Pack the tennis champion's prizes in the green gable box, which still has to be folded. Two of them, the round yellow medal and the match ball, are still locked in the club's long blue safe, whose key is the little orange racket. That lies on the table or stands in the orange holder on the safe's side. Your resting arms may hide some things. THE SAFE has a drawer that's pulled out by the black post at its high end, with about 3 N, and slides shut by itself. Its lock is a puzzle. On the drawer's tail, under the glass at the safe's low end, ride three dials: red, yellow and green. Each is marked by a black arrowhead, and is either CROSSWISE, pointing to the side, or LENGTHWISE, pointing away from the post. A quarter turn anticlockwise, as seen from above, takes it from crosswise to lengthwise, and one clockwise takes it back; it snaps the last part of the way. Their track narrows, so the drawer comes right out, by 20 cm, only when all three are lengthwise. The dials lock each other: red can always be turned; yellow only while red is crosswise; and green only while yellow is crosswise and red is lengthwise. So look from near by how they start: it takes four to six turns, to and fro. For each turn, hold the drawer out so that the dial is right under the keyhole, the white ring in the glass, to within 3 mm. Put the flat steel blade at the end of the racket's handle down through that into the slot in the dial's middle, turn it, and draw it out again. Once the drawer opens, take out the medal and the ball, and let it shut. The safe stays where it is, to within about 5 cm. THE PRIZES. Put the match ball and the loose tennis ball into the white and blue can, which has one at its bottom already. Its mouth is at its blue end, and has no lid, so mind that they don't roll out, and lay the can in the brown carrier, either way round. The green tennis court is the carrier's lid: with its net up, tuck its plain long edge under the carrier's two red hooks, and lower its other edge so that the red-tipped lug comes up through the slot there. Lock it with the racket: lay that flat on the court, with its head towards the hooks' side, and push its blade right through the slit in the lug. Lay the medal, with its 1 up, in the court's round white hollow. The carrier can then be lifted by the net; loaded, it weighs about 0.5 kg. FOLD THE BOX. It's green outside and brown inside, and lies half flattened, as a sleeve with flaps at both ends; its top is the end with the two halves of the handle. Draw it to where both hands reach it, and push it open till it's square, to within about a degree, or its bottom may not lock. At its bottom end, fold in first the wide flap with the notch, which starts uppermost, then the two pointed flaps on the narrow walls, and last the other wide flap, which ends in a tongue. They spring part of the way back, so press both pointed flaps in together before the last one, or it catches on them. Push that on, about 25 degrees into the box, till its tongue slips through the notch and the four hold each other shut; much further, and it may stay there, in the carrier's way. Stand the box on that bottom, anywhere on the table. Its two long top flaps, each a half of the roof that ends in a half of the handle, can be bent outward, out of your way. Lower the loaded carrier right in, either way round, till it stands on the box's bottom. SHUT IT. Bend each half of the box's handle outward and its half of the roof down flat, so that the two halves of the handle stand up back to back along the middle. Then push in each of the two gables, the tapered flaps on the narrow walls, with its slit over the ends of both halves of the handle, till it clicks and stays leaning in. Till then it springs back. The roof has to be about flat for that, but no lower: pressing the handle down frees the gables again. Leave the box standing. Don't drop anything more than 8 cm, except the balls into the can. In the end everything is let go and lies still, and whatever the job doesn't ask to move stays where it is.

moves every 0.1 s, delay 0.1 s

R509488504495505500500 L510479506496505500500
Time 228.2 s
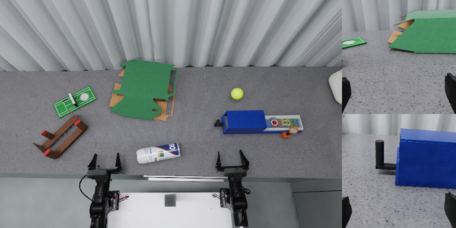C568 R571749302496517599599490505100 L421747298498510600600506501100

R518475508489511501500 L520459511492511501500
R522467510488513502492 L526447515493513501492
R521465510490512502492 L525446517496512500492
R519470510491511503500 L524454517496511501500
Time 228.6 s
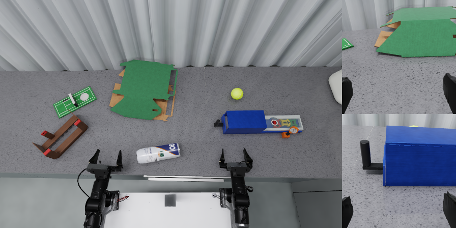C568 R576744304506528596600491496095 L427737302509518598599506490095

R514478508494508502500 L517468513497507500500
R516479509494508502495 L518468514498507500495
R518478510493509502500 L521467517497508500495
R521474512492510502500 L525462520497509500500
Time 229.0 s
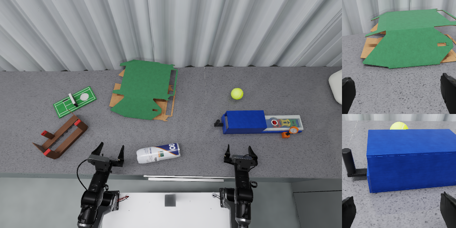C568 R581738307514538591599492488089 L433728306517524595598507480089

R517477509495508501500 L520467515499507500500
R519479510495508501500 L523470516498507499500
R522480511493509501500 L527471518497508499500
R526478513492510502500 L531468521497509500500
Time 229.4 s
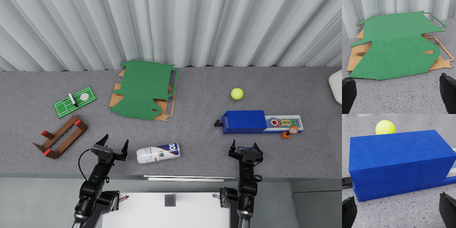C568 R586733310521547586598494479088 L440721312526530592596507471088

R520481509494507501500 L523472516499507499500
R522482509494507502492 L524475516499507499492
R524483510493508503492 L529476517498508500492
R528482512492509504500 L535472519498509499500
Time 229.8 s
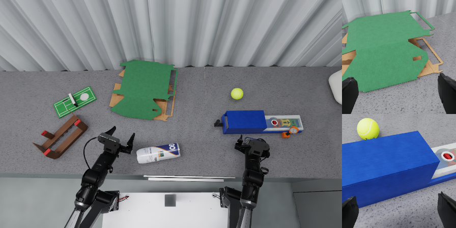C568 R593729314527556579595494471083 L448716319532536588592507463083

R520484508495507502500 L526475513499507498500
R522487507495507503495 L527477512499507499500
R526486507494508504495 L532477513499508499500
R532485508493510504500 L538475515498509499500
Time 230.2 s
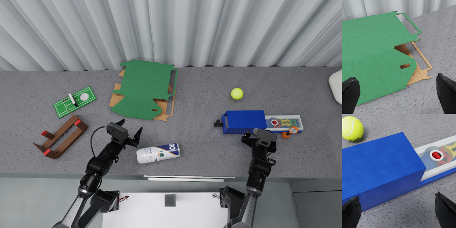C568 R601727318531564570593496463077 L457713326539541582589507454081

R522486505495507503500 L527477510500506498500
R523488504495507503500 L529479508500506498493
R529489503494508504500 L533480509499508498493
R535489503493510505500 L539478511499509498500
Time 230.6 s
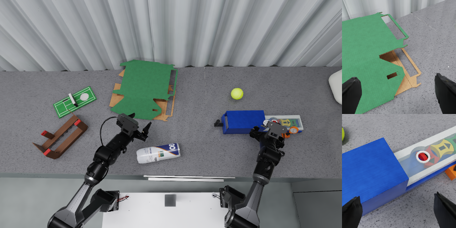C568 R610726322533572562590497456076 L468712332544546577585507447076

R524489501495507503500 L528479506501507498500
R523491499496507504492 L529479503501507497500
R527492498495508505492 L533480503500507497500
R534492497494509506500 L540479504499508498500
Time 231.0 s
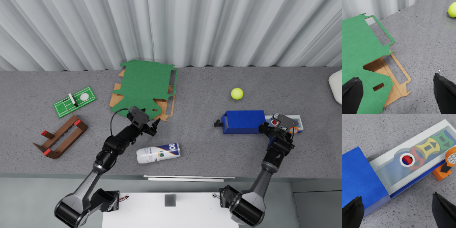C568 R620727325534578552586497448071 L478712337549550571580507440075

R523491496496506504500 L529478500500506497500
R522492493496506505495 L529479498500506497494
R524492492496507505495 L532479498501507497494
R530493491495508506500 L539480499500508497500
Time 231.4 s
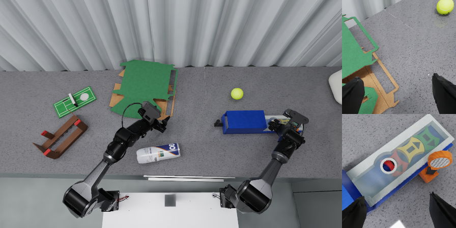C568 R631729326533584543581499441065 L490714340553554565575506434071

R519491491496506504500 L527478496501506496500
R518492489497506504500 L527478494501506496500
R521492488497506505500 L531478492501507496500
R528493486496508506500 L538478492501509496500
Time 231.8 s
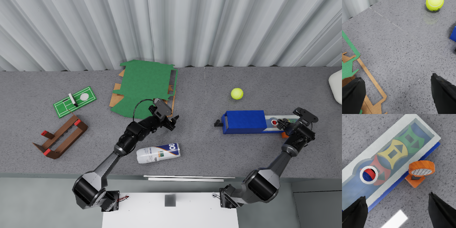C568 R642733327530589535576501435064 L501718343556558559570505429069

R517489487497505504500 L527475491501507496500
R503485489499503502500 L526476489501507496493
R493480490 L530476488501507496493
R491478491 L536477487501508496500
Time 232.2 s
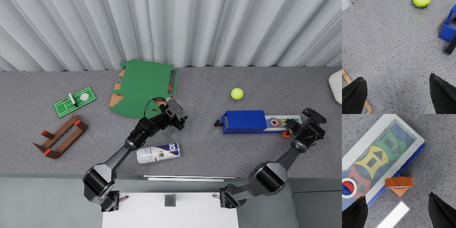C568 R650736326527592529572502430064 L512723344558562553564504424065

R491478490 L525473487501506495500
R491478490 L524474485501506495500
R491478490 L528473484501507495500
R490478491 L535475482501509495500
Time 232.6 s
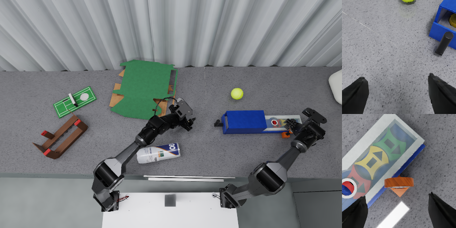C568 R650736326527592529572502430064 L522729344560565547559503419063

R490478491 L524470483501507495500
R490478491 L522471482501506495495
R490478491 L525471480501507494495
R490478491 L529471479501508494500
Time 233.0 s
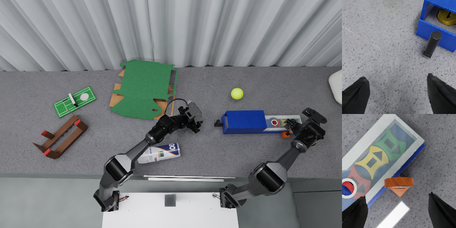C568 R650736326526592529572502430064 L533735342561568540553502415060

R492480492 L522468480501506494500
R495485494 L518465481501505494500
R498493497 L515462482502505493500
R499497498 L513459482502504493500
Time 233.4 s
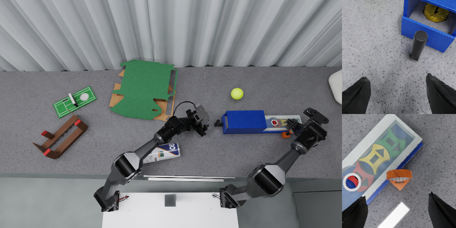C568 R648731324527591530572502430064 L541742340562570535548501412059

R499498498 L511458482502504493500
R499498498 L509456483502504493500
R499498499 L506453485502503492500
R499498499 L505452485502503492500
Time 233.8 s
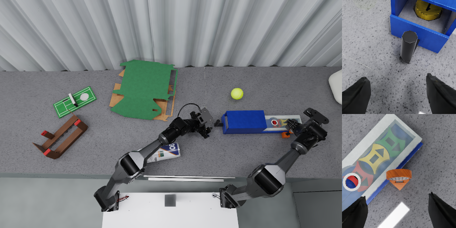C568 R648731324527591530572502430064 L546746338562571532545501411059

R499497499 L505451485502503492500
R499497499 L505451485502503492500
R499498499 L505451485502503492500
R499498499 L503449486503503492500
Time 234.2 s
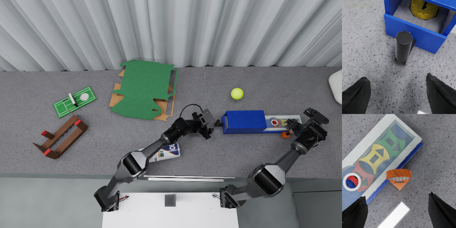C568 R648731324527591530572502430064 L548747337562572530544500410059

R499498499 L501447487503502492500
R499498499 L499445487503502492500
R499498499 L498444488503501492500
R499498499 L498445488503501492500
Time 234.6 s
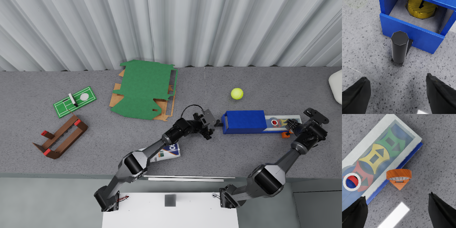C568 R648731324527591530572502430064 L549748337562572530543500410059

R499498499 L498445488502501491500
L498446489502501492500
L497446489503501492500
L497445489503501491500
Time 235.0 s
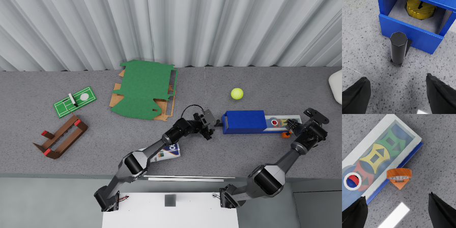C568 R648731324528591531572502430064 L549748337562572529542500409059

L497446489503501491500
L497445489503501491500
L498443490503501491500
L498442490503501491500
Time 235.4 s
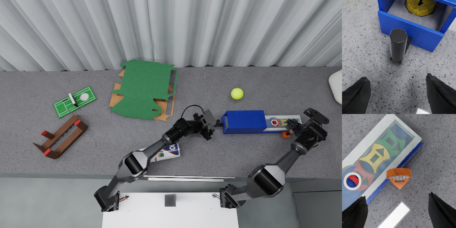C568 R648731324527591531571502430064 L549749336562573529542500409059

L498442490503501491500
L497444489503501491500
L497445489503501491500
L500500500500500500500
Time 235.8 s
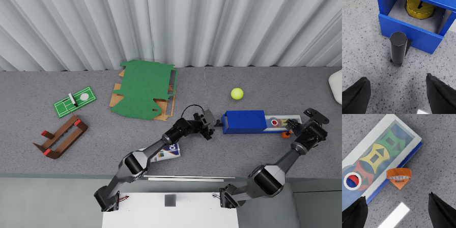C568 R648731324527591531571502430064 L549748337562573529542500409059

L500500500
L500488498
L499464496503500495500
L500443496505500491500
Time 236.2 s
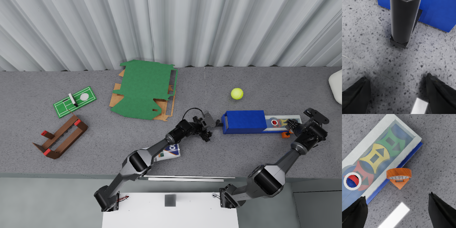C568 R648731324527591531571502430064 L549763337556578526542500409059

L500442496504500491500
L500442495504501491500
L500442495504501491500
L500442494504501491500
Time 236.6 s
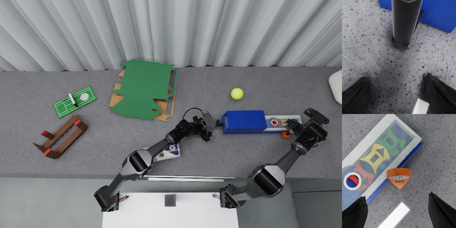C568 R648731324527591531571502430064 L549763337557578527542500409059

L501442494504500491500
L501442494503500491500
L501442494503500491500
L500441495503500491500
L500442494503500491500
L500442494503500491500
L500443494503500491500
L500443494503500491500
L500443494503500491500
L500443494503500491500
L500443494503500491500
L500447494503500492500
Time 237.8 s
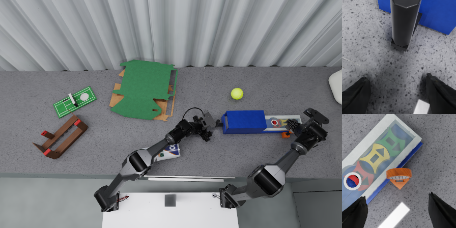C568 R648731324527591531571502430064 L549761337558577527542501409059

L499456495503500494500
L499468497502500496500
L499478497501500497500
L499481498
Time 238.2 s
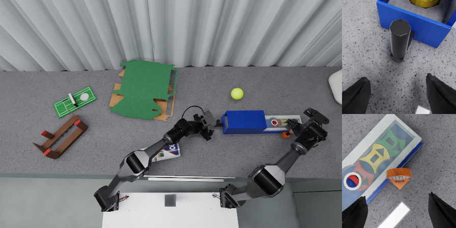C568 R648731324527591531571502430064 L549753337561574528542500409059

L499481498501500497500
L499481498501500497500
L499481498501500497500
L499481498502500497500
L499481498502500497500
L499484498
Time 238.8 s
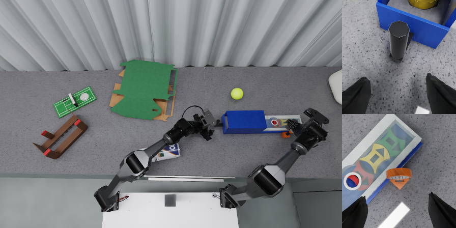C568 R648731324527591531571502430064 L549752337561574528542500409059

L500487499
L500488499
L500488499
L500489500
L500489500
L500488500
L500488500
L500488500
L500489500
L500489500
L500489500
L500492500
L500497500500500500500
L500500500
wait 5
R505503503501500499500 L500492500501500498500
R509506506501500498500 L501485500501500497500
R511508508502500497500 L502481499502500496500
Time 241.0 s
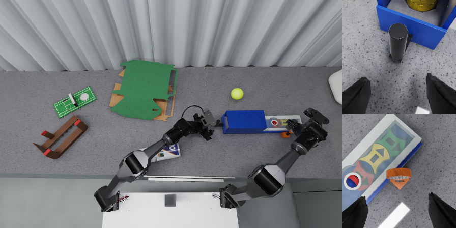C568 R648730324528591531571502430064 L549751336561574528542500409059

R510508508 L502481500502500496500
R507509505 L502479500503500496500
R505509503 L502480500503500496500
R503508502 L502479500503500496500
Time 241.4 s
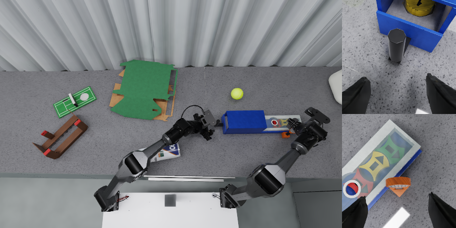C568 R650731325530590533571502430064 L549749336562573529542500409059

R503508502 L502479501503499496500
R503508502 L502479501503499496500
R503507502 L503479501502499496500
R503507502 L503481501503500496500
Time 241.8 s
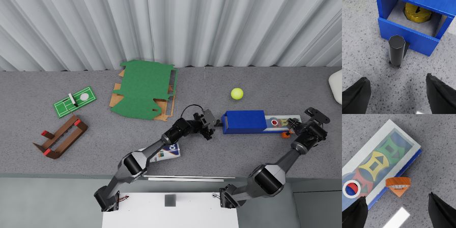C568 R650731325530590533571502430064 L549746336564571530543499410059

R503507502 L502485500502500497500
R503507502 L501489500
R503507502 L501490500
R503506502 L501491500
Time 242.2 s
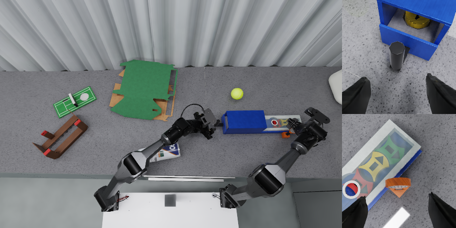C568 R650731325530590533571502430064 L550744336565570530543500410059

R502504501 L501491500
L501490500
L501490500
L501490500
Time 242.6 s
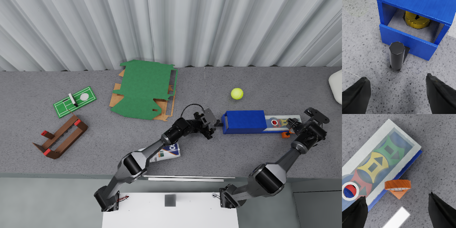C568 R650733326530590532571502430064 L550744336565570530543500410059

L501491500
L501491500
L501491500
L501492500
L501492500
L501493500
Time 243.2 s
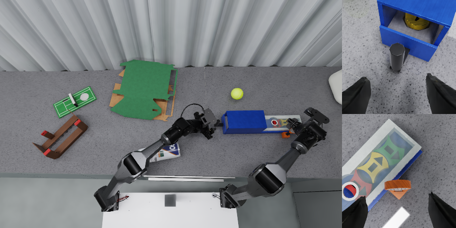C568 R651733326530590532571502430064 L550743337565570531543500410059

L501493499
L501493499
L501493499
L500494500
L500494500
L501494500
L501494500
L501494499
L501494499
L500494500
L501494499
L501494499
R503510503498499501494 L511498505502500498490
R506520506497498503494 L522502510503500497490
R508525508496498503495 L527509511503500498492
R508525509496498503500 L525518510
R506518507 L518518507
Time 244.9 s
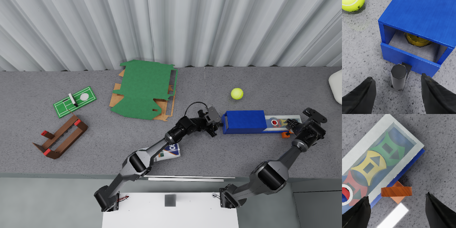C568 R652739327526592529572501431057 L556744340568566533543501410047

R504511506 L513513505
R503506506 L506504502
R501506505 L502499500
R499505504 L501496500501500499460
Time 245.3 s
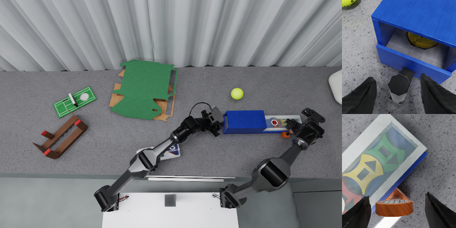C568 R655744329526592528573501431057 L560750342567567532543501410046

R498502502 L501495500502500499460
R497499502 L501495500502500499470
R497498502 L501494500502500499482
R497498502 L501494500502500499482
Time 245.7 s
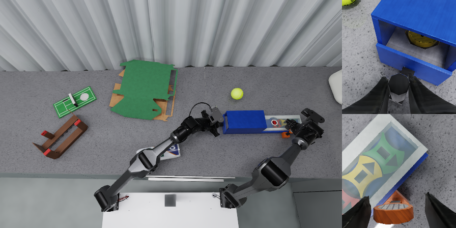C568 R655746329526592528572501431057 L560750342566568532543501410020

R497498502 L501494500502500499482
R497498502500499500460 L486496500
R497498502500499500460 L472497500501500500490
R496489501500499500460 L461499500
